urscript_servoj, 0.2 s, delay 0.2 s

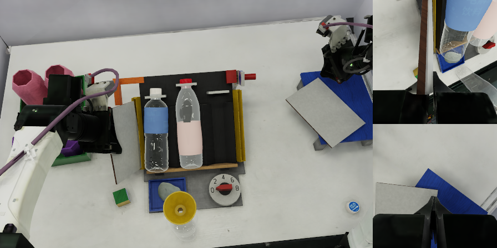R joints -14 118 100 -42 -28 -43, 489 -371 125, 55 35 -76, 58 -81 5, 0. L joints -8 93 77 -54 23 0, 318 196 151, 26 -43 -87, -25 -89 37, 5. Camera 5 46 888, 43 -3 -90, -10 -99 -2
servoj([-0.2442, 2.0576, 1.7417, -0.7296, -0.4943, -0.7432]) # right
rq_move(255) # right
servoj([-0.1352, 1.6231, 1.3445, -0.9450, 0.4092, -0.0065]) # left
rq_move(240) # left

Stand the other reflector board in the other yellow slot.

servoj([-0.1424, 1.5961, 1.3171, -0.9217, 0.3920, -0.0197]) # left
rq_move(255) # left
